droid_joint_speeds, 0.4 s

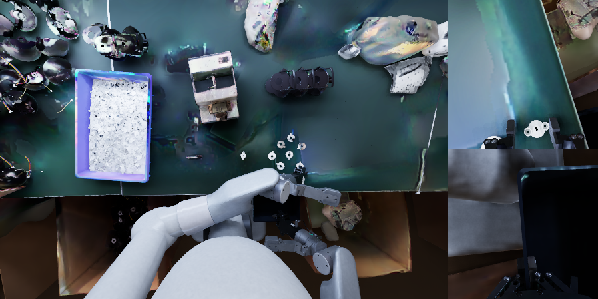R joints -71 0 16 -116 -62 -33 48, -30 -193 -58, 10 42 -90, 99 0 11, 3. L joints -14 -7 72 -83 21 44 -43, 149 -272 16, -11 -63 -77, -98 17 0, 38. Camera 329 2 734, -9 1 -100, -2 -100 -1

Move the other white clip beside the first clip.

[0.00, 0.00, 0.00, 0.00, 0.00, 0.00, 0.00, 1.00, -0.06, 0.02, 0.05, 0.01, -0.14, 0.01, 0.08, 0.46]
